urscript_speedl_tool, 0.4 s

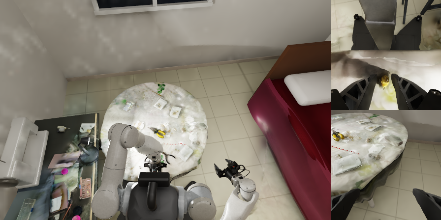R 369 1181 329, -30 59 75, 93 0 37, 82. L -51 1288 296, -1 95 -31, -100 0 2, 23. Camera 1305, 1 85 53, 100 -1 0

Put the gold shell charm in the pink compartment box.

speedl(in_tool([0.000, 0.000, 0.000, 0.00, 0.00, 0.00]), a=5) # right
rq_move(0) # right
speedl(in_tool([-0.003, 0.000, 0.005, 0.00, 0.00, 0.00]), a=5) # left
rq_move(188) # left
